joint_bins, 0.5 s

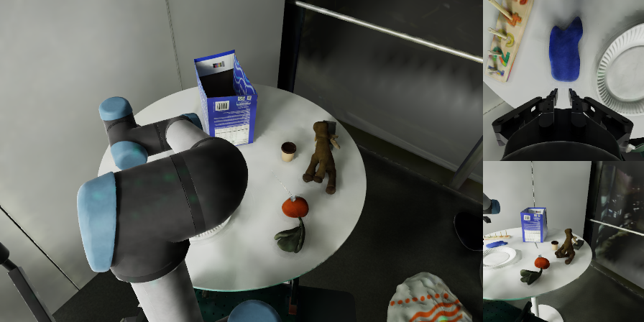R joints -147 -75 105 -121 -90 58, 387 416 50, 1 0 -100, -41 -91 -1, 25. Camera -202 -4 870, 66 11 -75, 17 -99 0

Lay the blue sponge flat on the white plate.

119 132 120 132 128 120 255
